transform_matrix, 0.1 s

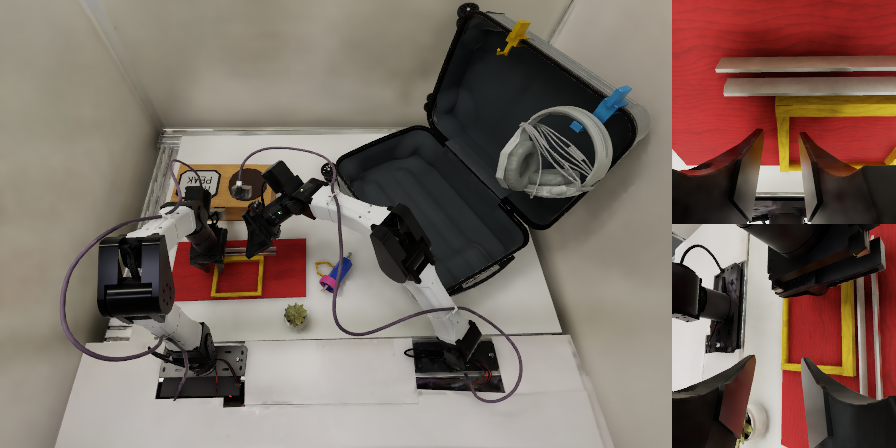R 249 199 124, -36 81 -45, 79 0 -62, 41. L 242 313 29, 9 0 -100, 3 -100 0, 31. Camera -180 5 950, 52 -2 -86, -2 -100 2
right matrix: 0.502 0.786 -0.362 0.249 0.581 0.004 0.814 0.199 0.641 -0.618 -0.454 0.124; gripper: 0.041
left matrix: 0.996 0.027 0.087 0.242 0.027 -1.000 0.000 0.313 0.087 0.002 -0.996 0.029; gripper: 0.031

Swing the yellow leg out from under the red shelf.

right gripper: 0.042
left matrix: 0.997 0.026 0.073 0.240 0.026 -1.000 0.000 0.313 0.073 0.002 -0.997 0.025; gripper: 0.032
